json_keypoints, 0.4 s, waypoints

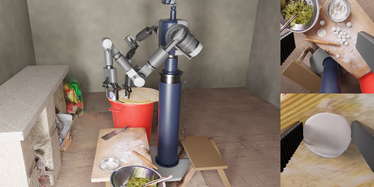R 329 -295 272, 9 3 -100, 31 -95 0, 61. L 456 418 535, -5 2 -100, 66 -75 -5, 74. Camera 439 1839 1084, -10 -93 -34, -99 11 0
{"right": {"points": [318.6, -298.7, 391.9, 316.6, -256.5, 272.6, 342.0, -333.1, 272.3]}, "left": {"points": [462.4, 414.9, 655.0, 486.6, 382.5, 532.7, 425.2, 453.0, 537.7]}}

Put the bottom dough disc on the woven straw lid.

{"right": {"points": [318.5, -298.9, 385.1, 316.2, -257.9, 265.8, 341.6, -331.8, 265.5]}, "left": {"points": [462.1, 414.8, 654.7, 486.4, 382.4, 532.4, 425.0, 453.0, 537.4]}}
